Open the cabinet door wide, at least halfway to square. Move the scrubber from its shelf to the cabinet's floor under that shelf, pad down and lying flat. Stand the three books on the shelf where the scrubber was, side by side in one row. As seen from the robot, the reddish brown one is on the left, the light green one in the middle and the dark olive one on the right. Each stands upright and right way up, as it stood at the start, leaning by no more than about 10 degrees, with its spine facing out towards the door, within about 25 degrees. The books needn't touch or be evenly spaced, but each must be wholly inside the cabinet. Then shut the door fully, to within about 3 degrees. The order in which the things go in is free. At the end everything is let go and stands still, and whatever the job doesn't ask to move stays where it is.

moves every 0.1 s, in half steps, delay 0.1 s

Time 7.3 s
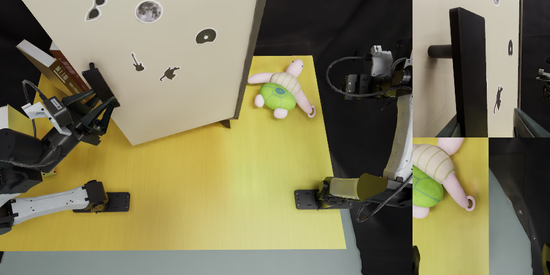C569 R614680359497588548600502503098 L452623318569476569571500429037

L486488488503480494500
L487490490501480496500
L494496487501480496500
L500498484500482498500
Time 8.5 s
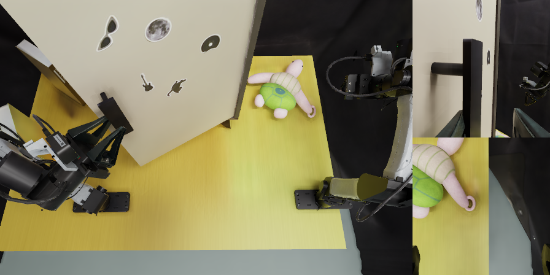C569 R614680359497588548600502503098 L461619299567473569570493429037

L563514438505502505500
L566514437505500505500
L549510453505498505500
L549504455506496503500
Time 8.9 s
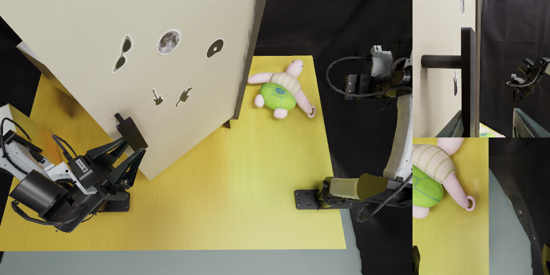C569 R614680359497588548600502503098 L472622288569474568570496428037

L551500457504496503500
L539492469
L545494468504494501500
L547496466506492503500
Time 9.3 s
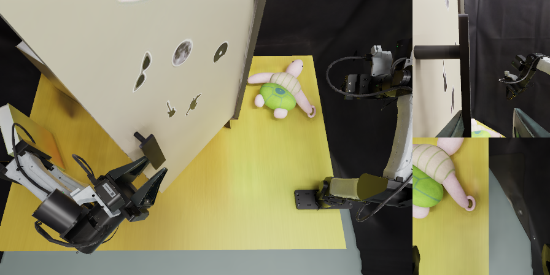C569 R614680359497588548600502503098 L481622282567475570571497430037

L545498470508492503500
L542500472509492505500
L535500479509492505500
L531496482507492505500
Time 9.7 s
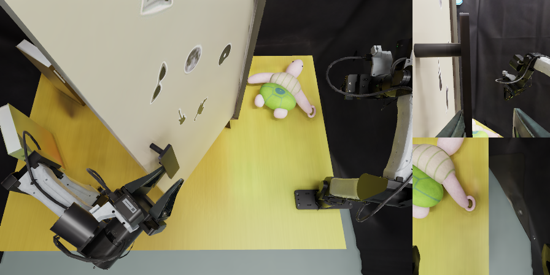C569 R614680359497588548600502503098 L488623277564475572574497433037

L526498488507494505500
L524500489509496505500
L522502489509496505500
L522500489509498507500
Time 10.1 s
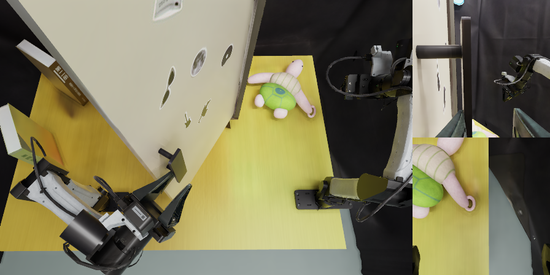C569 R614680359497588548600502503098 L491622275563475574575496434037

L524502489509498507500
L526504490509498507500
L528504488509496507500
L524504489511498508500
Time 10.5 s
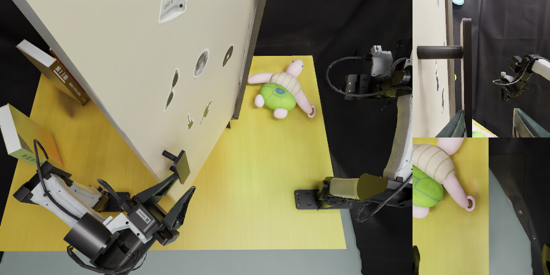C569 R614680359497588548600502503098 L493622274562475574576495435037

L517504492511498510500
L513502496511498510500
L510502497511498508500
L510502497511498508500
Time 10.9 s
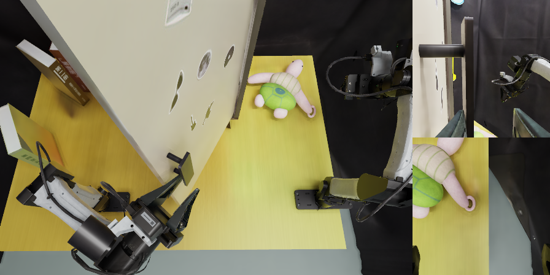C569 R614680359497588548600502503098 L494623273562475574576496435037

L510502497509498507500
L511502495509498507500
L511502495507500505500
L509500495508500503500
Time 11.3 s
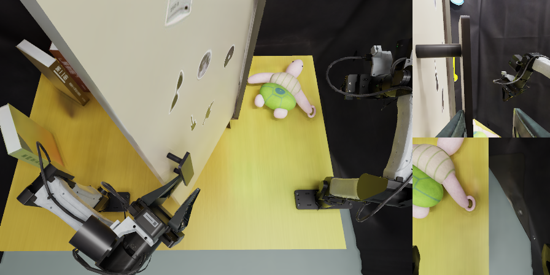C569 R614680359497588548600502503098 L495623273562475574577499436037

L505498497
L503498496
hold
hold
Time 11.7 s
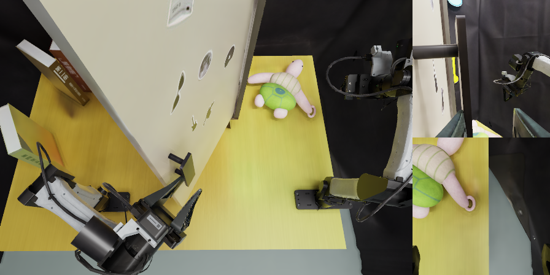C569 R614680359497588548600502503098 L496623273562474574577501436037

hold
hold
hold
hold
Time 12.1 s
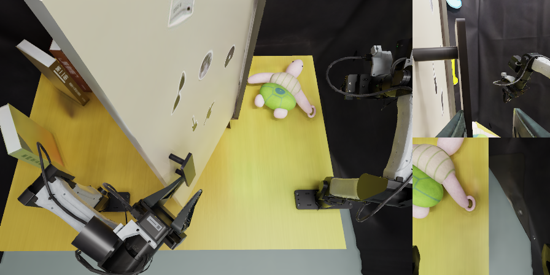C569 R614680359497588548600502503098 L496623272562474574576501436037

L490506486495506505500
L480508471493514509500
L476514458492518513500
L472518454488522516500
L464520458485522518500
L457522459485522520500
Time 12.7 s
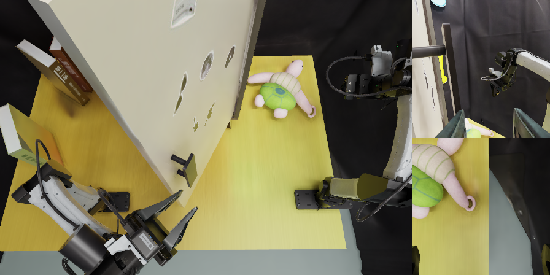C569 R614680359497588548600502503098 L493624263573478565568507427037

L438518469485524520500
L424516481485524520500
L417512514485518518500
L417508545488510514500
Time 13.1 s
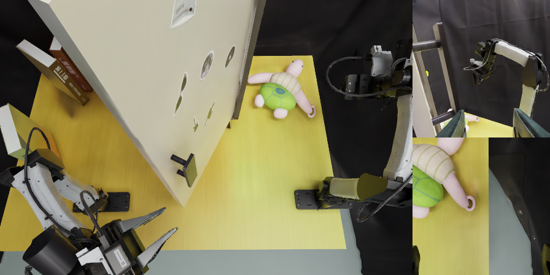C569 R614680359497588548600502503098 L483624257584487552554509416037

L436512551490502513500
L447516559492496511500
L453518562495496509500
L451516574495494507500
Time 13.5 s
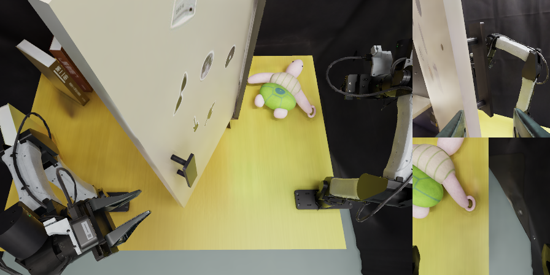C569 R614680359497588548600502503098 L474623266586491550551509414037

L461514561493494505500
L470512568490490501500
L479516576492484499500
L480512586492482497500
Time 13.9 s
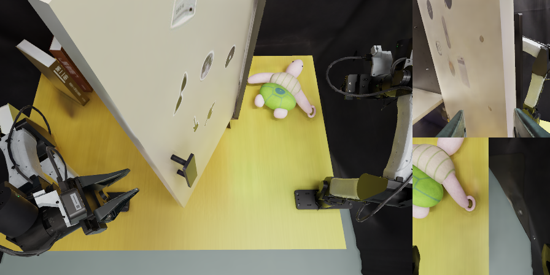C569 R614680359497588548600502503098 L469624277584493554554509416037

L481510590491482495507
L482512594489480492507
L484510597487476490500
L482510594487478490509
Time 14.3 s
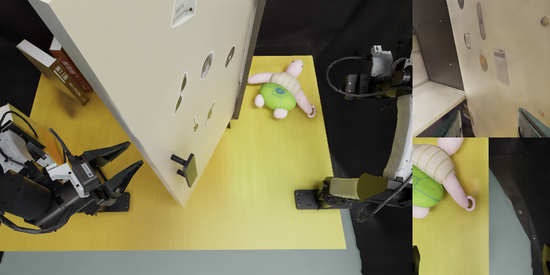C569 R614680359497588548600502503098 L467626293576493565565508424043

L485514589487480492509
L482514582487482492505
L472512579487482490508
L467512578487480490508
